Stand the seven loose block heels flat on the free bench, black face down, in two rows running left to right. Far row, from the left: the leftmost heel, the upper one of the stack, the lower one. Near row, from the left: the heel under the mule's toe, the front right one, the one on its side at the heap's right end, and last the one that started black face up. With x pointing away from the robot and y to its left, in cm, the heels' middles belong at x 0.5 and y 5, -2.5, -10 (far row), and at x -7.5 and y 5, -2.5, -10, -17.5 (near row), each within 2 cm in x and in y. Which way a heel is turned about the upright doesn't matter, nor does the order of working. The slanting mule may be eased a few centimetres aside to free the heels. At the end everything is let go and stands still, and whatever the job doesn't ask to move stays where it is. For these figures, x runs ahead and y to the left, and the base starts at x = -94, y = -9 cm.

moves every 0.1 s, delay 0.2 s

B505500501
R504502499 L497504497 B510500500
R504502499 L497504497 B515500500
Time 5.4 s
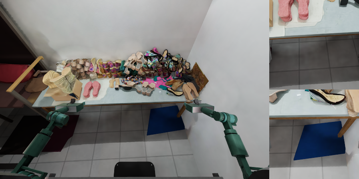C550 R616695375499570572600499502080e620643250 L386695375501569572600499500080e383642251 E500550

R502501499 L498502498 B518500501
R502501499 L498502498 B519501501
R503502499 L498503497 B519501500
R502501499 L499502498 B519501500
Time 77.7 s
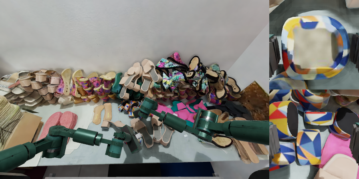C549 R520679365515579560590464524064e574617296 L502698310529594518547502412067e410620297 E500550

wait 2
L499495500
L499489499
L499486500
L498486500
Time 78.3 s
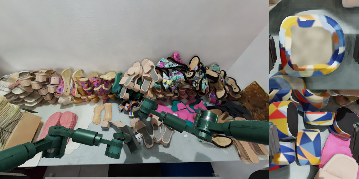C549 R520679365515579560590464524064e574617296 L502697309530594517547502412070e410620297 E500550

L498487500
L498487499
L498486499
L499490500e500495507
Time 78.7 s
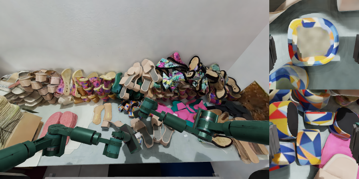C549 R520679365515579560590464524064e574617296 L501691309530594518547502412070e409619298 E500550

L500497500e501496506
hold
hold
hold
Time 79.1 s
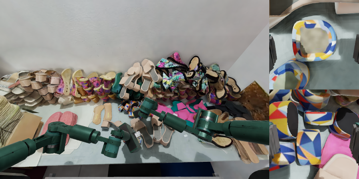C549 R520679365515579560590464524064e574617296 L501687309530594518547502412070e409618300 E500550

R501503498499501500494
R503504497498501499494
R503504497498501499495
R503504497
R503503498499501499500
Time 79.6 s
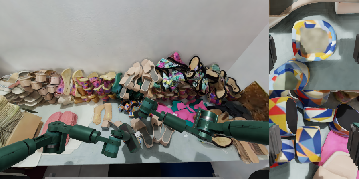C549 R521680364516579558590464523059e574617296 L501687309530594518547502412070e409618300 E500550

R502504498
R502503498498500500500e502498506
R502503497e503497506
R503502499499501499500
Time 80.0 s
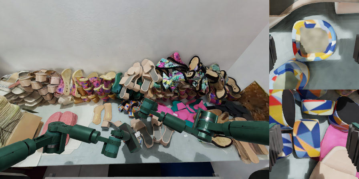C549 R522682362518581556590464523057e573617296 L501687309530594518547502412070e409618300 E500550

R502502499
R500502500
R501503501
R501503502
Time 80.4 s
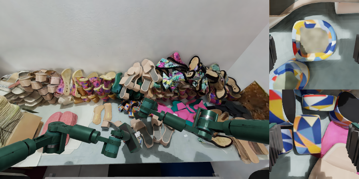C549 R523683362519582555590464523057e574616297 L501687309530594518547502412070e409618300 E500550

R501503502
R500503501
R501504501
R501503501e502498505
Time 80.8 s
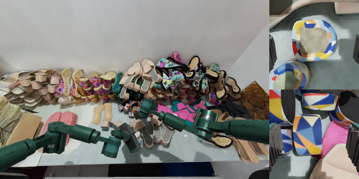C549 R523684362519582555590464524057e574616297 L501687309530594518547502412070e409618300 E500550

Re502498506
hold
hold
hold
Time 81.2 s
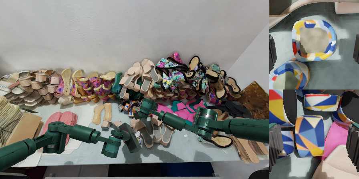C549 R522685362518582555590464524057e574616298 L501687309530594518547502412070e409618300 E500550

R502502504501499501500
R505503506503497502500
R506508506
R505512505
R503511505
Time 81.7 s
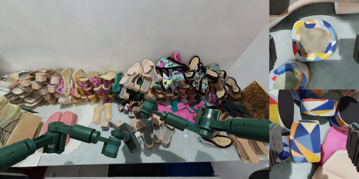C549 R523686364516580557590465525057e577617299 L501687309530594518547502412070e409618300 E500550

R503508503
R504505502
R503503502
R502502502
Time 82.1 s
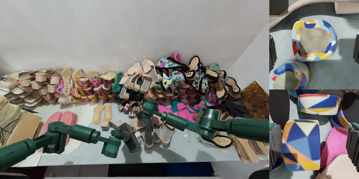C549 R525689366515580558590465525057e578617299 L501687309530594518547502412070e409618300 E500550

R500501501500500501495
R500501500500500500495
R500501500500501500490
R500500500500500500490
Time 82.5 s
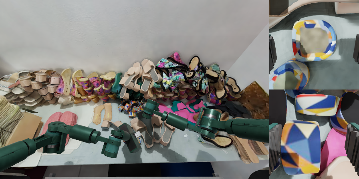C549 R526690367515580558590465525054e578617299 L501687309530594518547502412070e409618300 E500550

R500500500499500500490
R500500500500500500490
R500500500500500500490
R500501500500500500490
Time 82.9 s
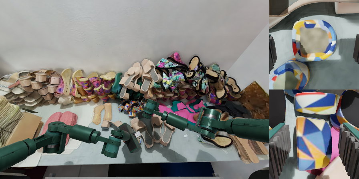C549 R526691367515581557591465524041e578617299 L501687309530594518547502412070e409618300 E500550

R500500500500500500490
R500500499500500500490
R500501500500500500495
R500501500500500500495
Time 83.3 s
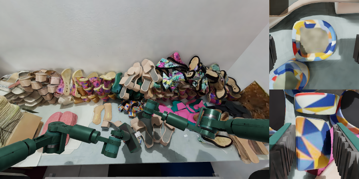C549 R526690367515581557591465524032e578617299 L501687309530594518547502412070e409618300 E500550

R500494500500500500495
R500488500500500500505
R500493500
R500493498
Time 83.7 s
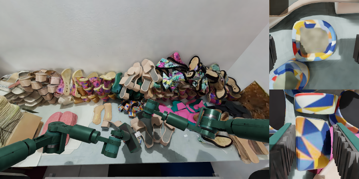C549 R526689366515581557591466524032e579617299 L501687309530594518547502412070e409618300 E500550

R499489495
R499488495
R499488495e502497505
R499488495e502497506
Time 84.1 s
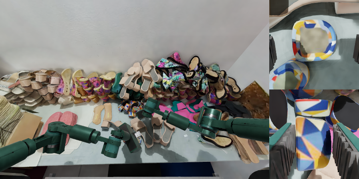C549 R525684365515581557591466524032e579617299 L501687309530594518547502412070e409618300 E500550

R499490497
R499496499
hold
hold
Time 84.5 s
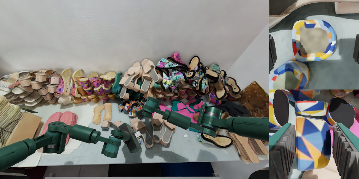C549 R525680363515581557590465525032e580616301 L501687309530594518547502412070e409618300 E500550

hold
R501502499498500502500e504502500
R504503498494501507500e515506498
R509502498491503514500e528511496
R515495502491503519500e540514494
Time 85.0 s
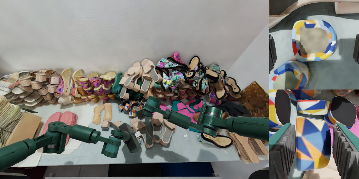C549 R525680363513583555592469525032e583617301 L501687309530594518547502412070e409618300 E500550

R521482510494502521500e547514492
R527468517499501521500e550512490
R531457520504500519500e550509489
R531453519507499515500e545505490
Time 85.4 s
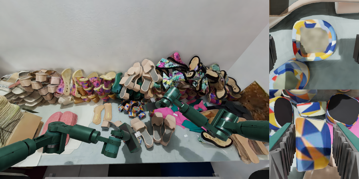C550 R531674366489588546597499525032e598622298 L501687309530594518547502412070e409618300 E500550

R526459514508498511500e535502492
R517475508505498506500e522501494
R507491502e508500498
R502499500
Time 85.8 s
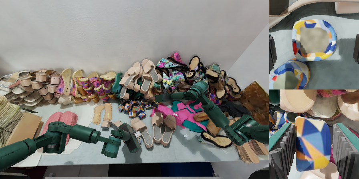C550 R542656373471579554595516528032e615624295 L501687309530594518547502412070e409618300 E500550

hold
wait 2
R491505492498499502500e495505494
R469515469493494509500e485514476
R445522442488489518500e474524454
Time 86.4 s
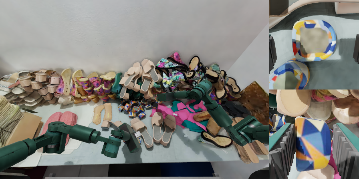C550 R543655373470579554594517528032e616625292 L501687309530594518547502412070e409618300 E500550

R432519425484489525500e464526434
R433508422484493531500e458521420
R442497429485499534500e456512411
R461492445487506531500e457500414
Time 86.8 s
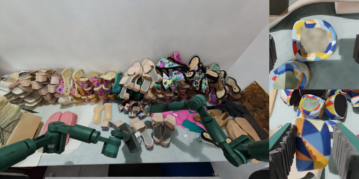C550 R520662347440573533579549536032e605633272 L501687309530594518547502412070e409618300 E500550

R481490466490511526500e461491424
R496495479493512518500e469487442
R502498490496509511500e481490465
R501501496498504504500e494496487
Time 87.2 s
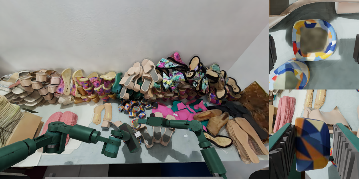C550 R508666321417547530554582520032e590641233 L503694302530594518546502411070e411625295 E500550

hold
hold
hold
hold
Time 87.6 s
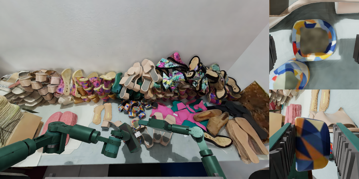C550 R509666319416543535550585515032e586639225 L503694302530594518546502411070e411625294 E500550

L496493500501502499500e493505496
L486476501504505496500e476514486
L474465507507505494500e463520478
L475470510507502495500e470515481
L487488505503500498500e487507491
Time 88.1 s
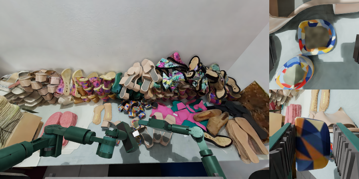C550 R509666319416543535550585515032e586639225 L500687303535592520541504409070e406628292 E500550

L497499502
hold
hold
hold
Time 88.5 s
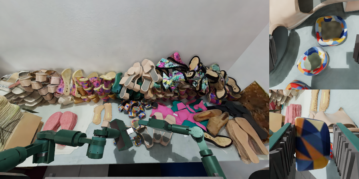C550 R509666319416543534550585515032e586639225 L494682305537590524541508409070e397631289 E500550

L501488508500502496500e491495510
L503458523501508486500e469484530
L503430532503512479500e452473541
L499437525503509483500e460475532
L498473510501504493500e483488513
L499496502
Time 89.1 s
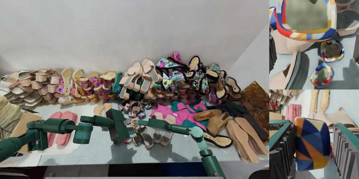C550 R509666319416543534550585515032e586639225 L496662313558579520531502405070e387625298 E500550

hold
hold
hold
L504505499500497501510
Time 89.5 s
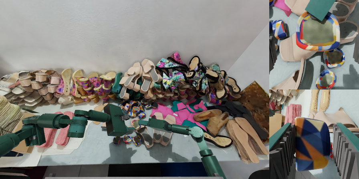C550 R509666319416543534550585515032e587639225 L496657315561577519528501404070e384622301 E500550

L508509498500494502510
Re518505506 L510509497499494502500
Re523506507 L506505498500497501500
L505507501
L507510503
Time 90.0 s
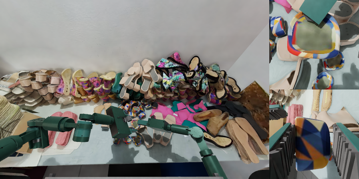C550 R508665319416542535550586515032e589639226 L499660314558578522535501406079e388624299 E500550

L508511503
Re519505507 L508511503
Re520505508 L506509502
L504505501
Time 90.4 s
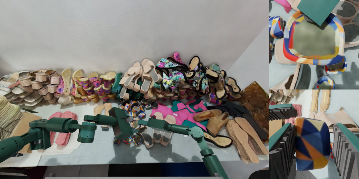C550 R508665319416542535550586515032e591640226 L501665315558578523536501407079e390625298 E500550

L503503501
L502502501500500500495
L500500500500500500495
L500500499500500500490
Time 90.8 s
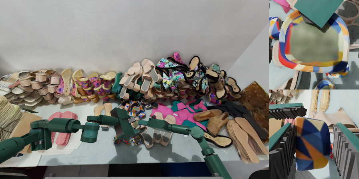C550 R509665319416543535550585515032e595641228 L503667316558578523536501407078e391625298 E500550

L500501500500500500490
L500500500500500500490
L500500500500500500490
L500500500500500500490
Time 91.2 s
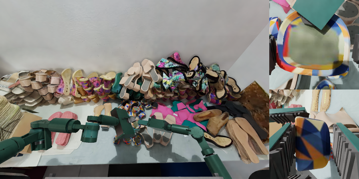C550 R508665319416542535550586515032e596641228 L503667316558578523536501407066e391625298 E500550

L500500500500500500490
L500500500500500500490
L500500500500500500495
L500500500500500500495
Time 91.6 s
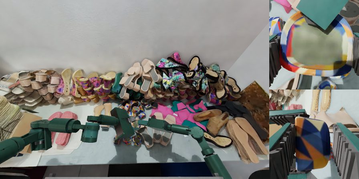C550 R508665319416542535549586515032e596641228 L503667317558578524536502407058e391625298 E500550

R500500500500500500518 L500500500500500500495
R501500500500500500518 L500501500500500500505
R500500500500500500511
hold
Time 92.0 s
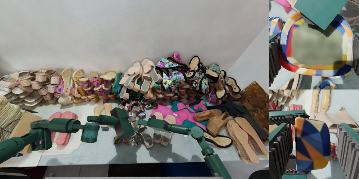C550 R508665319416542535549586515044e596641228 L503667317558578523536502407057e391625298 E500550

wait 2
R505498498
R509496496
R510496496e514501500
R509496496e513501500
